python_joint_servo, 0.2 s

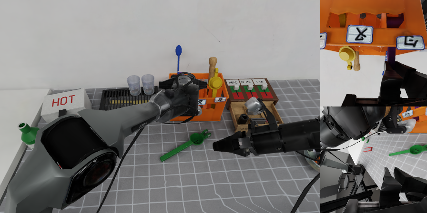R joints 4 84 -35 76 58 -67, 246 -98 174, 16 84 -52, 41 -54 -74, 20. L joints -45 129 -98 71 37 86, 503 -24 164, 87 -4 -48, 5 100 1, 18. Camera 11 35 589, 66 2 -75, 0 -100 -3
right.servo_j([0.068, 1.461, -0.618, 1.327, 1.016, -1.174])
right.gripper.move(0.020)
left.servo_j([-0.789, 2.247, -1.714, 1.240, 0.643, 1.497])
left.gripper.move(0.018)

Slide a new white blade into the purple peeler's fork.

left.servo_j([-0.781, 2.248, -1.705, 1.226, 0.627, 1.499])
left.gripper.move(0.000)
